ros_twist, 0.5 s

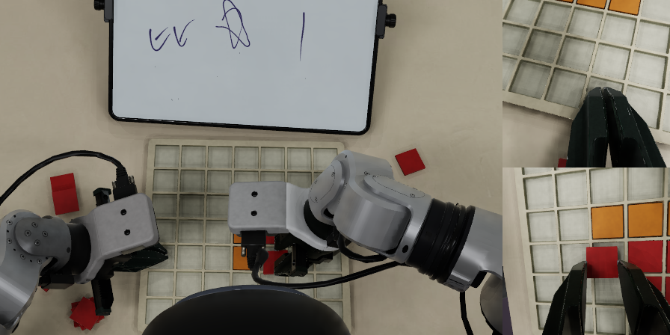R 249 -49 23, -9 38 -92, 99 -8 -13, 24. L 260 79 14, 14 -70 -70, -98 -18 -1, 2. Camera -4 7 864, 39 -3 -92, -4 -100 2

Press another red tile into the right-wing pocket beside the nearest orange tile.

right_twist: {linear: {x: 0.013, y: 0.001, z: -0.001}, angular: {x: 0.00, y: 0.00, z: 0.00}}
right_gripper: {position: 0.013}
left_twist: {linear: {x: 0.000, y: 0.000, z: 0.000}, angular: {x: 0.00, y: 0.00, z: 0.00}}
left_gripper: {position: 0.002}
